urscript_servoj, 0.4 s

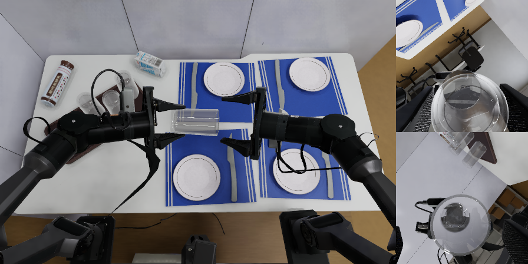R joints 9 67 -40 81 55 29, 239 -74 307, 30 91 -30, -76 4 -65, 94. L joints -22 71 -45 -80 47 -35, 244 39 298, 25 -89 -37, 78 -4 62, 59. Camera -1 1 863, 36 -1 -93, -2 -100 0
servoj([0.1490, 1.1779, -0.7031, 1.4213, 0.9564, 0.5052]) # right
rq_move(16) # right
servoj([-0.3788, 1.2452, -0.7817, -1.3942, 0.8166, -0.6043]) # left
rq_move(104) # left

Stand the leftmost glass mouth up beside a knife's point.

servoj([0.3820, 1.2513, -0.6856, 1.6385, 0.7393, 0.3933]) # right
rq_move(18) # right
servoj([-0.3858, 1.2363, -0.7803, -1.4284, 0.8310, -0.5939]) # left
rq_move(210) # left
